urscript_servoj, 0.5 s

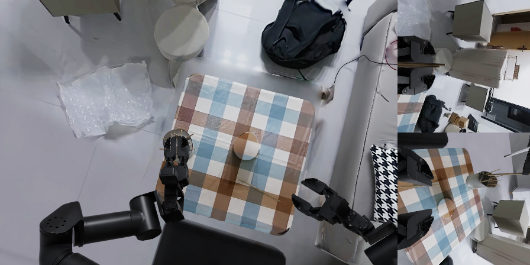R joints -43 -74 76 -114 -46 10 21, 385 -155 283, 28 71 -64, 93 -37 0, 48. L joints -24 72 -76 -129 63 -30 71, 425 302 358, 88 25 -39, 33 -93 13, 8. Camera 289 194 1520, 15 4 -99, 28 -96 1
servoj([-0.7577, -1.2878, 1.3190, -1.9815, -0.8031, 0.1814, 0.3731]) # right
rq_move(108) # right
servoj([-0.4183, 1.2628, -1.3234, -2.2439, 1.1057, -0.5220, 1.2420]) # left
rq_move(231) # left

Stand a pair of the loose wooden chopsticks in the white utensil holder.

rq_move(103) # right
servoj([-0.4176, 1.2928, -1.3328, -2.1942, 1.0570, -0.5178, 1.1646]) # left
rq_move(255) # left
